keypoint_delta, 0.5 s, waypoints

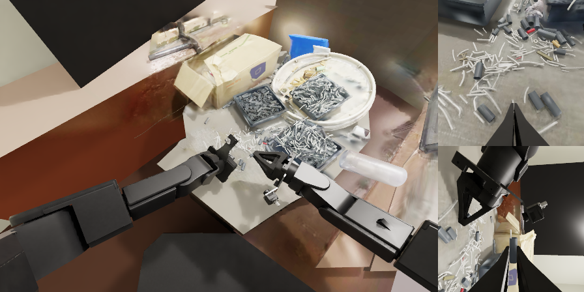R 109 495 257, -81 7 59, -3 -100 8, 8. L 42 589 292, 56 65 52, 68 0 -74, 0. Base. Camera 602, 0 86 50, 100 0 0

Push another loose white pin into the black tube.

R501498500499495499499509499 L501470490495500503501500497 B500500500
